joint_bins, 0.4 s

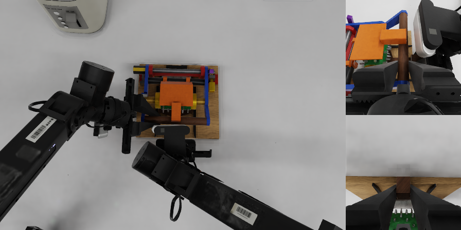R joints 60 106 69 -35 30 55, 269 -4 29, 56 -1 -83, 0 100 -1, 20. L joints -22 98 69 -36 46 -121, 306 44 113, 1 -77 -64, -100 1 -2, 18. Camera 160 5 759, 24 0 -97, 2 -100 0

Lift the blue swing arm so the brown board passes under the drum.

127 129 129 129 128 126 0 128 128 128 128 128 128 0
